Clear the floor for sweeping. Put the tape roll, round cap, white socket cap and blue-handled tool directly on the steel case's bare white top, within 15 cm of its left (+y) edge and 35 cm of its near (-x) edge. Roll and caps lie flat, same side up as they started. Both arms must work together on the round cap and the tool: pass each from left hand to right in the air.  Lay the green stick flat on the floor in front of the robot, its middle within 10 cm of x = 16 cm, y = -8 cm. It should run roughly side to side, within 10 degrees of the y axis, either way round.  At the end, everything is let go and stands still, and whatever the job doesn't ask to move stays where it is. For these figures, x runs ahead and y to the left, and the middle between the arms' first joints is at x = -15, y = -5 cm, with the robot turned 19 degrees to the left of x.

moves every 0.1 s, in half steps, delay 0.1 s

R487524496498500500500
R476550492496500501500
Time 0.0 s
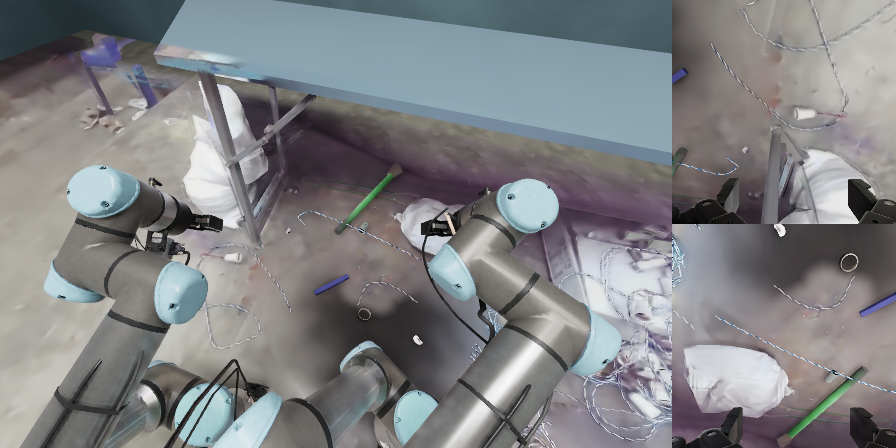C551 R567637359503587549400500505087 L414640364500588547400498503088

R455596484492498499500
R437632478488498500500
R422664473486498500494
R411684469484498501494
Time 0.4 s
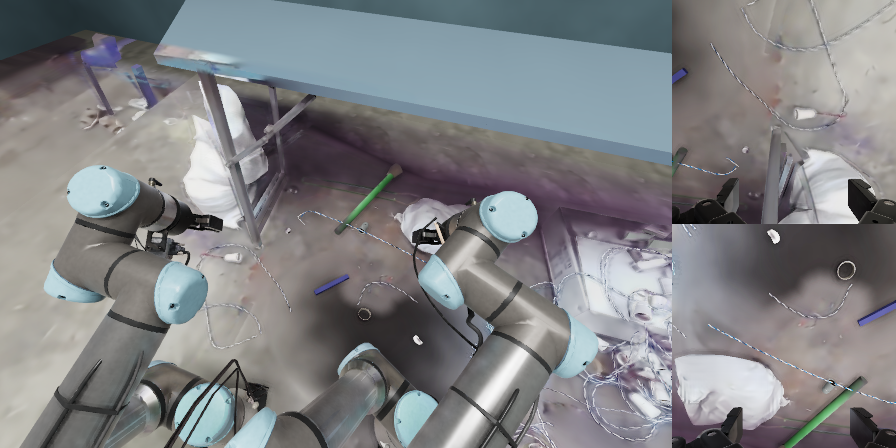C551 R562647358502589546400500505087 L414640364500588547400498503088

R405696468484498501491
R403702466484498501490
R400704465484498501494
R400704463482496501495
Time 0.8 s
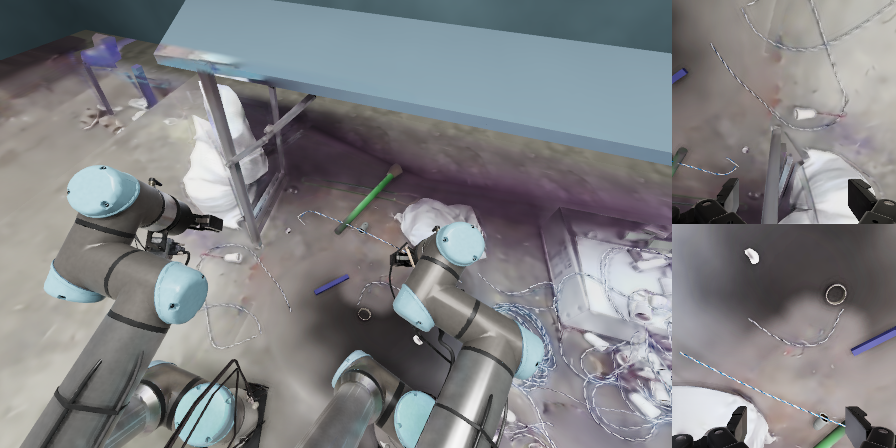C551 R551670355501592540400500504080 L414640364500588547400498503088

R400706463482496499494
R400706463482496499495
R402700464482498499495
R406694463484498501495
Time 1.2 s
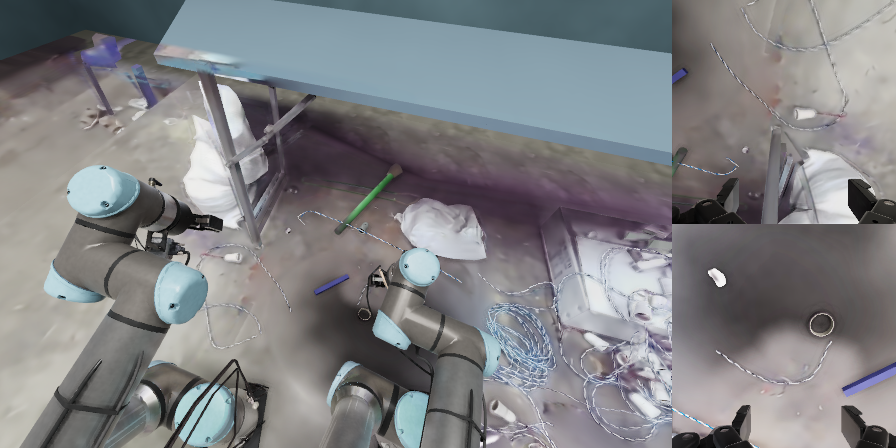C551 R539695351501594533400500502074 L414640364500588547400498503088

R421664467486498500500
R434636473488498500500
R456592479492498499500
R471558487
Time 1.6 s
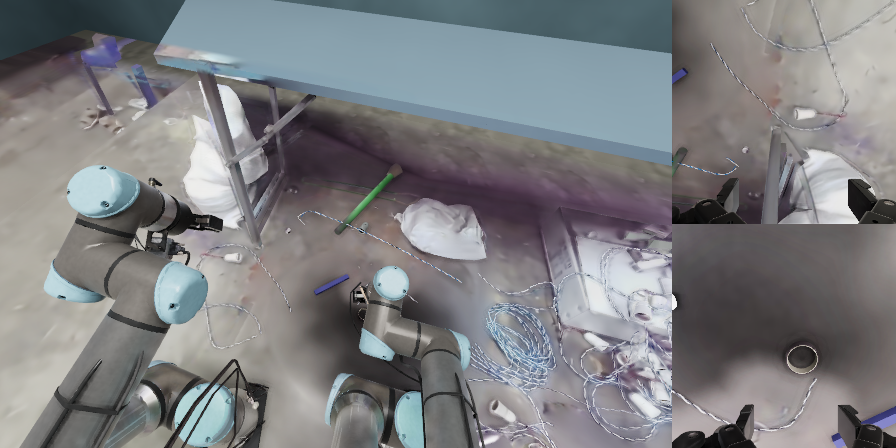C551 R529715347500596527400500501071 L414640364500588547400498503088

R484532493
R491516495
R495508497
R498504498
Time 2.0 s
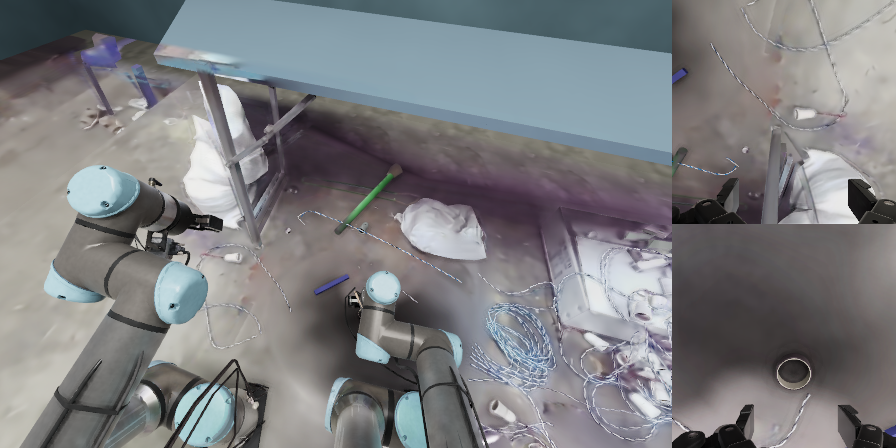C551 R527720346500597526400500501071 L414640364500588547400498503088

hold
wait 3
R500520500
R500544500
R500572500
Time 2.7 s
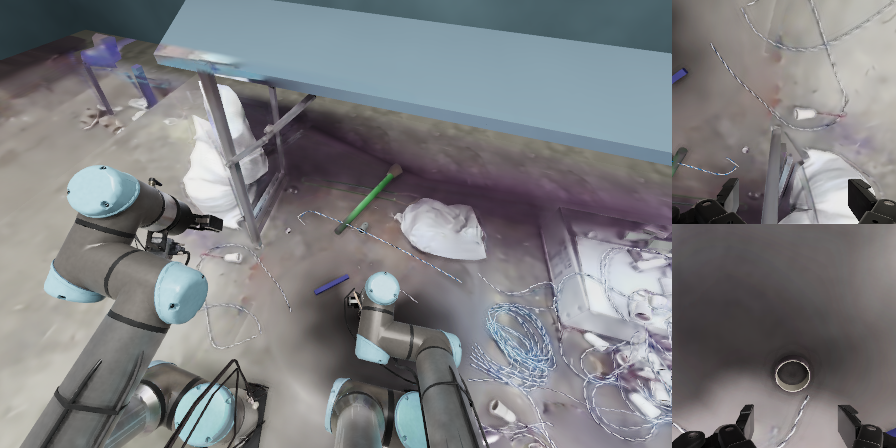C551 R527721346501597526400500501071 L414640364500588547400498503088

R498596500
R498592500
R498584500
R500566498
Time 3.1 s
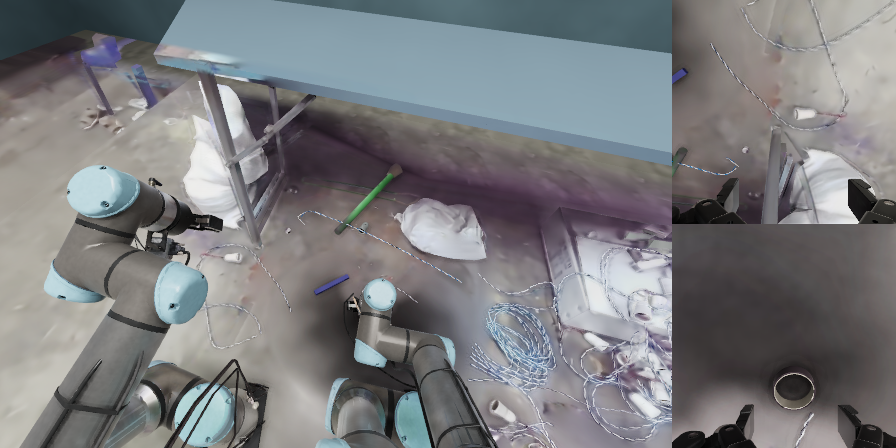C551 R526731346501597526400500501071 L414640364500588547400498503088

R500552498
R500536498
R500522500
R500512500
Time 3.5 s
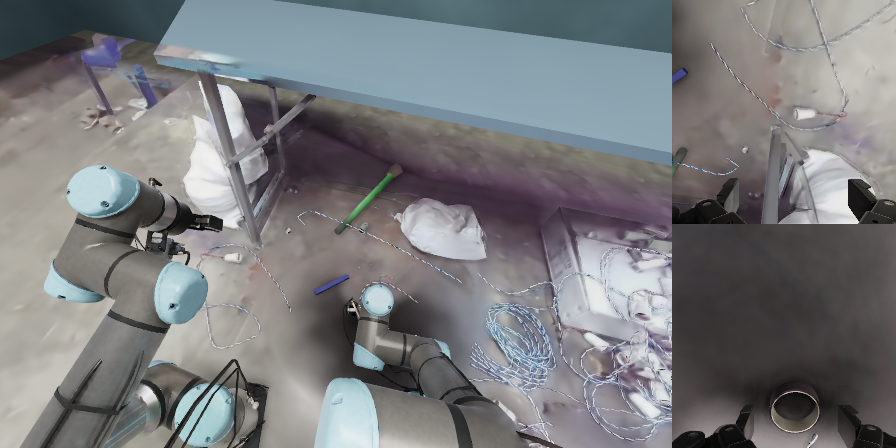C551 R526738346501597526400500501071 L414640364500588547400498503088

R500506500
hold
hold
hold
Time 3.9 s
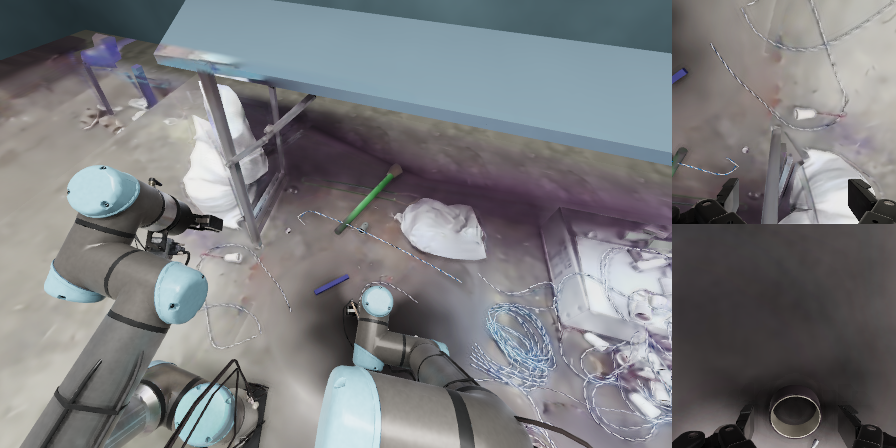C551 R526739346501597526400500501071 L414640364500588547400498503088

hold
hold
R500498500500500500460 L516518501498506500500
R500498500500500500460 L533536502498514500500
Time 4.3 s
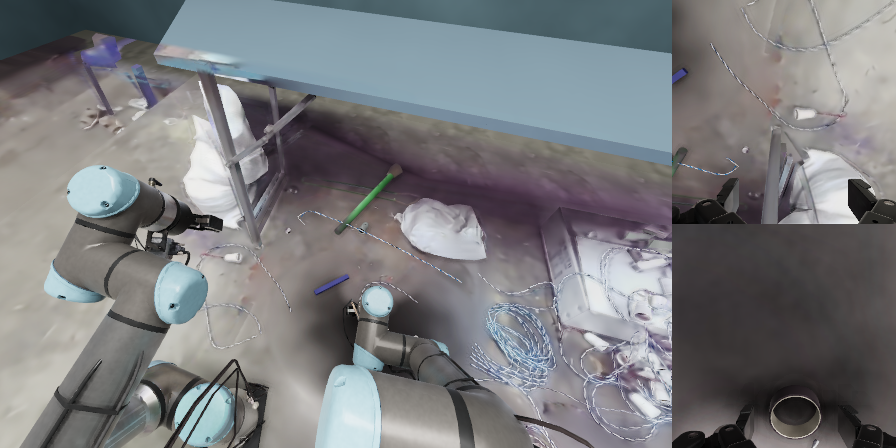C551 R526739346501597526400500501071 L414640364500588547400498503088

R500498500500500500460 L566570505496526503493
R500496502 L590596507494536503493
R500496502500500500460 L615622508492544503487
R500494502500500500460 L630638510492550503487
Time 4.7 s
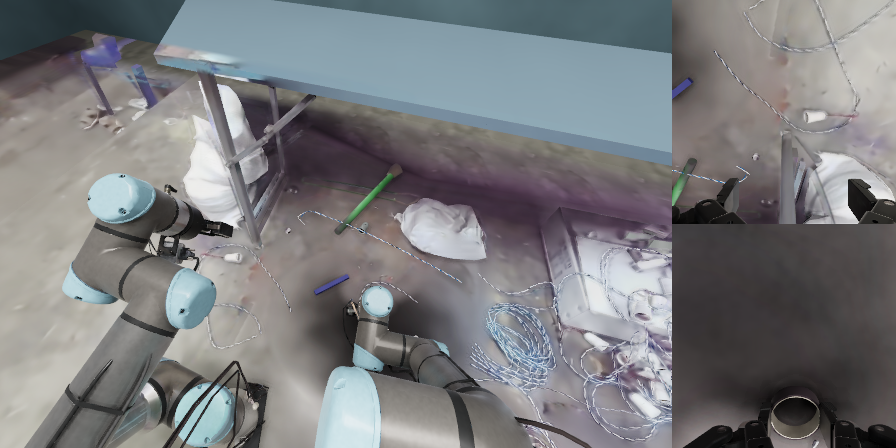C551 R526739346500597525400500501043 L420647364503589545401498512085

R505468503500502500460 L638648511492552503487
R507444503500502500460 L644654510490554504489
R545418504500504500490 L646656509490556504488
R582402506502508500490 L646656509490556504490
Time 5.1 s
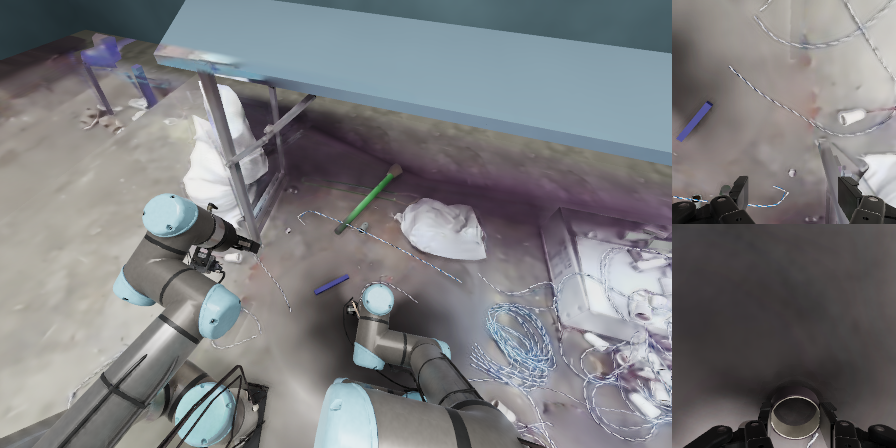C551 R527736346501597525400500501043 L437664366511591541406497533073

R629408508502510500490 L645658507490556504488
R666418508502514500490 L645658507491556506489
R690430510500516500490 L645658507491556506488
R705440509500518500490 L645658507491556506490
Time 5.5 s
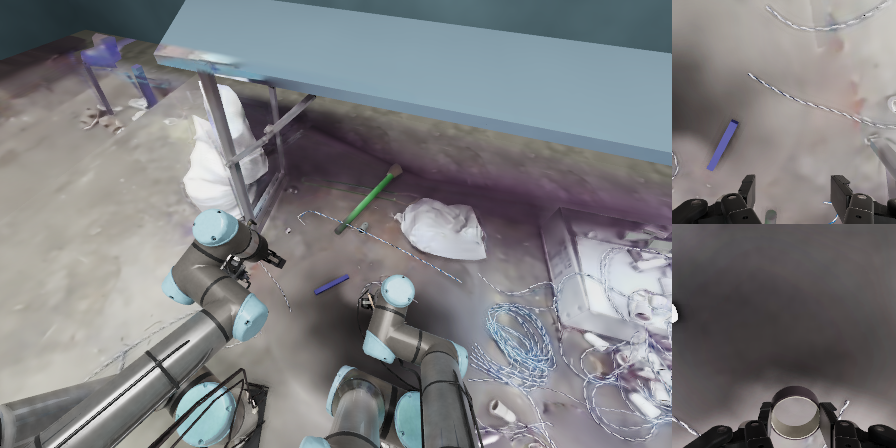C551 R540725347502597526400500505043 L454683367518592533416497554063

R713444510500518502490 L645658507490556504488
R717446511500518502490 L645658507490558504490
R719448511500518500490 L637652507492554503489
R719448511500518500490 L631646508492552503490
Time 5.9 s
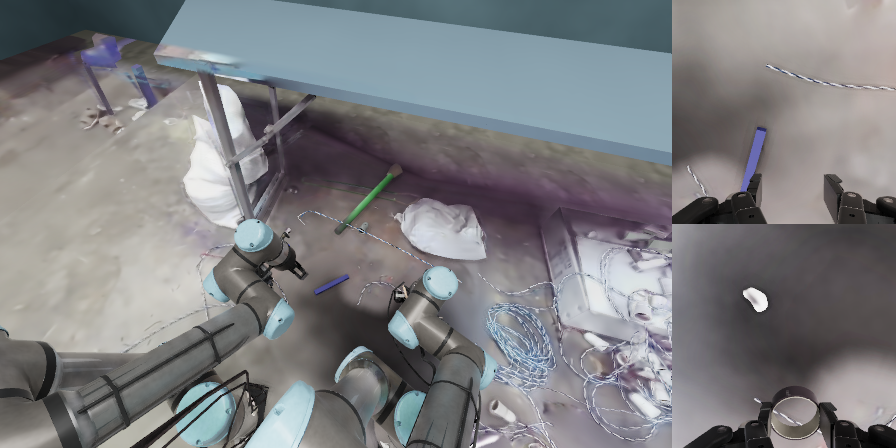C551 R565718349503597525401500513043 L472702368523594525431498572052

R719450511500518500490 L611622505494544503492
R719450511500518500490 L592600504494536503493
R721450510500518500490 L563568503496524501500
R721450510500518500490 L539540501498516500500
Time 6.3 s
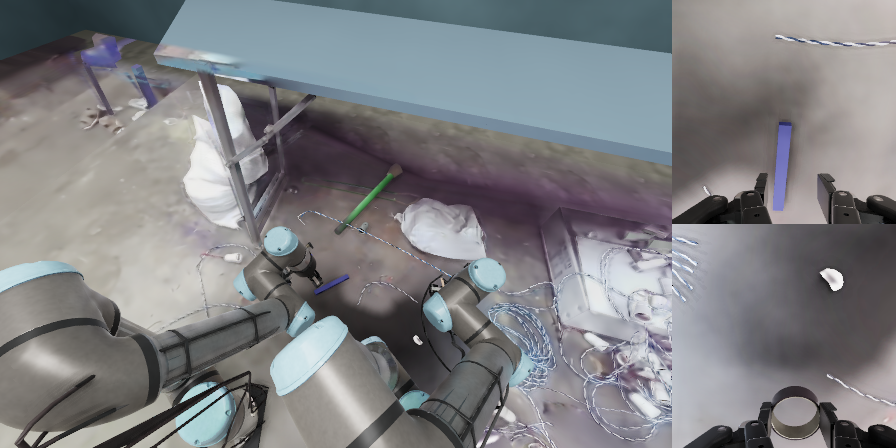C551 R592712350505597525402500520043 L486717369526595517446500584044

R721452510500518500490 L522522500498508500500
R721452510500518500490 L510510500
R721452510500518500490 L506504501
R721452510500518500490 L504502501
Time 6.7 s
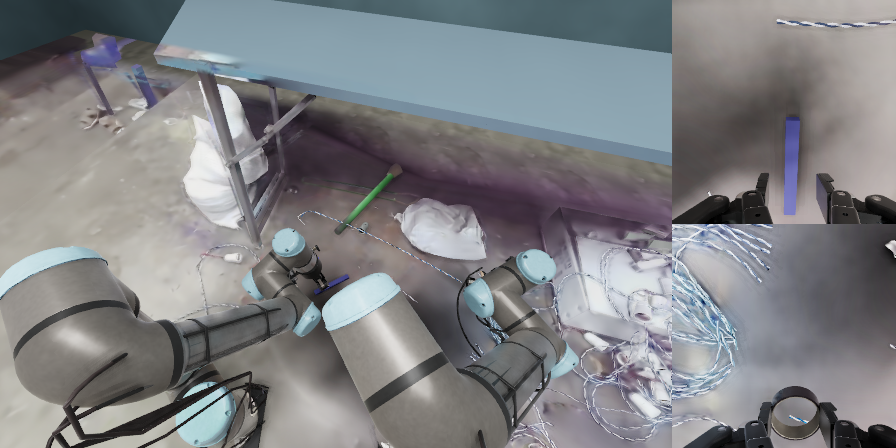C551 R618705352507597524404500528043 L489721369527595515450500587042

R721452512502518500490
R719452513502518500490
R719452513502518502490
R719452513500518502490
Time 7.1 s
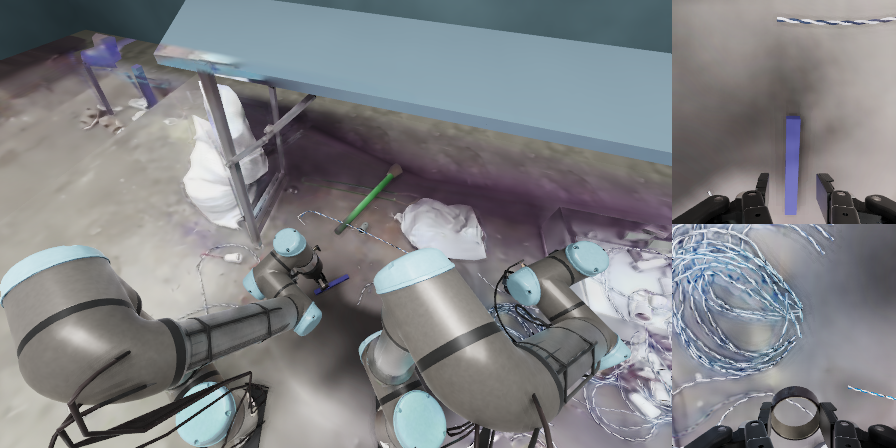C551 R644699353509597524406500535043 L489721369527595515450500587042

R719452513500520502490
R721454512500520500490
R721454510500520500490
R721454510500518500490
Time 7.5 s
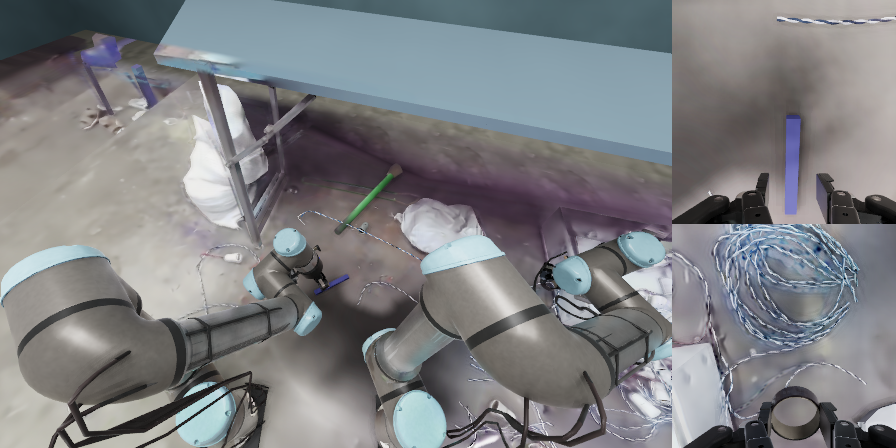C551 R671693355511597524409500542043 L490721369527595515450500587042

R721454510500518500490
R719454511500518500490
R711456512500518500490
R705458511500518500490
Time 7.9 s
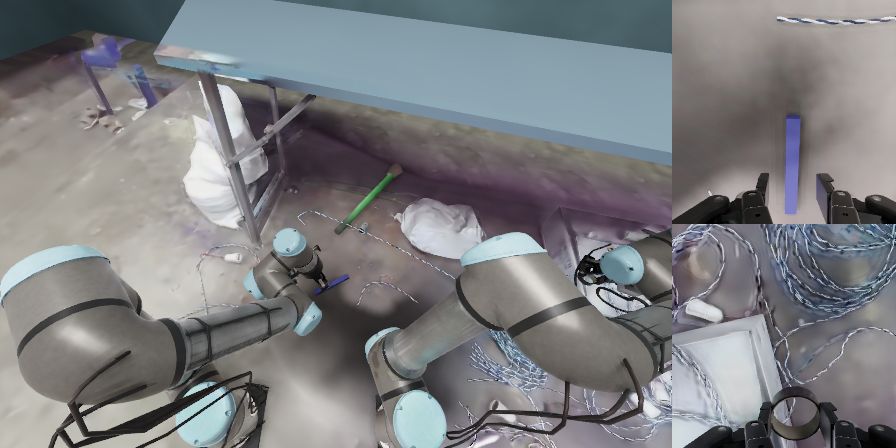C551 R697686357513597523413500549043 L490721369527595515450500587042

R672466509500514500490
R643474506500512500490
R596486504500508500490
R561494502
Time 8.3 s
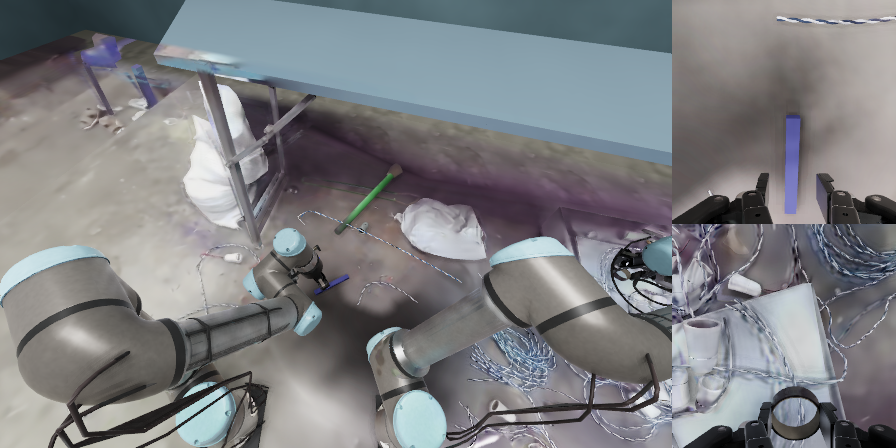C551 R719681358514597522416500554043 L490721369527595515450500587042

R533500500
R518502499
R510504498
R506506499
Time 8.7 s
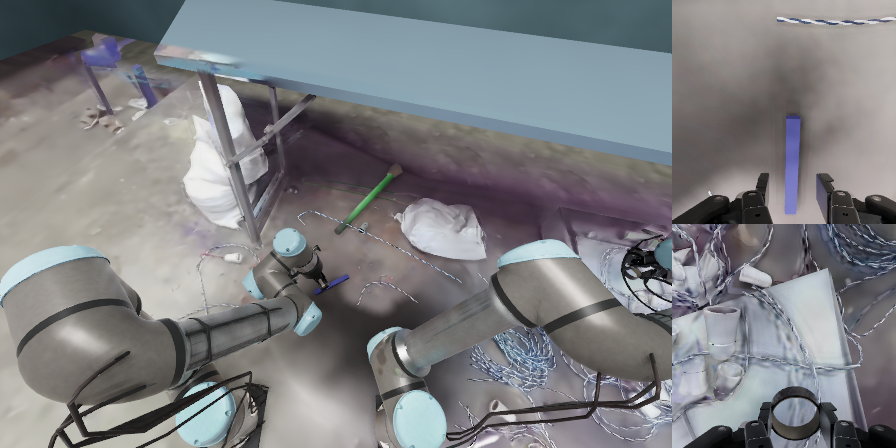C551 R724680358515596522417500556043 L489721369527595515450500587042

R504506499
R502504500
hold
hold
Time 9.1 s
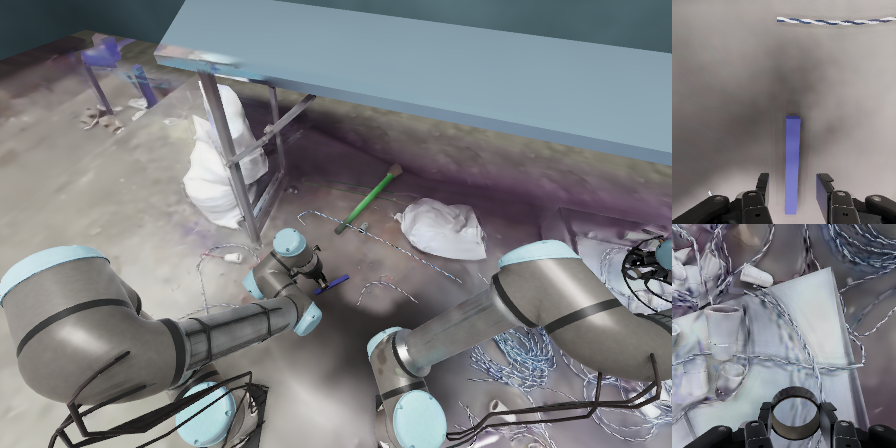C551 R725681358515597522417500556043 L489721369527595515450500587042

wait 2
R509512519 L498522500
R520522535500498500490 L496544501
R540544566500494500490 L494572503
R557562594500492500490 L494594503
R562578599500490500490 L496592501
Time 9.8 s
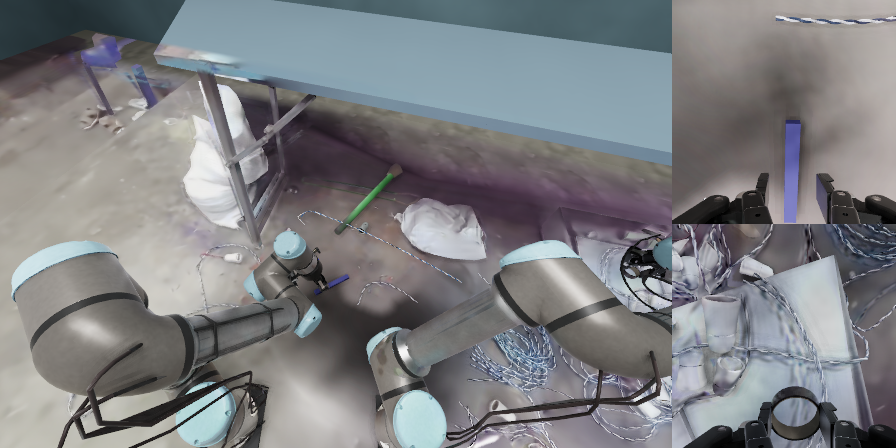C551 R727683362515597522417500555043 L489726370527595515450500587042

R560588599500490500490 L496582501
R543586574500494500490 L498566500
R527580550 L498552500
R515566528 L500534500
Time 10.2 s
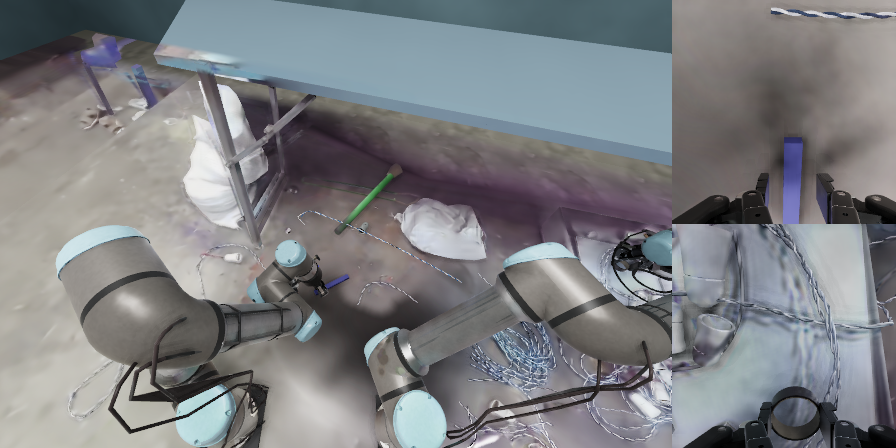C551 R734693372514597522415500552043 L489736370526595515450500587042

R507554515 L500522500
R503536508500498500517 L500512500
R499526504498498502517 L500506500
R498516502498498502517
